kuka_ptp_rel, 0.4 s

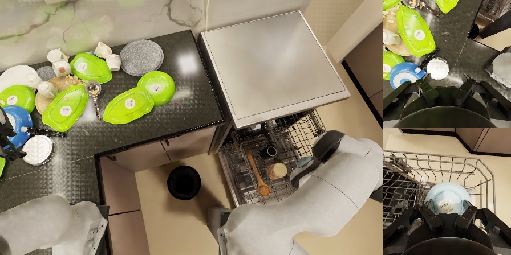R joints -42 79 -17 -104 -18 206 -4, 315 -781 -243, 17 -35 -92, -91 -42 0, 83. L joints 28 -30 16 -168 11 139 37, 244 518 185, 1 0 -100, -75 -66 -1, 85. Camera 100 -106 901, 33 2 -94, 7 -100 0

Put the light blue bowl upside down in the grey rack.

R: PTP_REL {A1 0.00, A2 -0.39, A3 -0.01, A4 -0.22, A5 -0.05, A6 -0.17, A7 0.03}
R: GRIP(85.0)
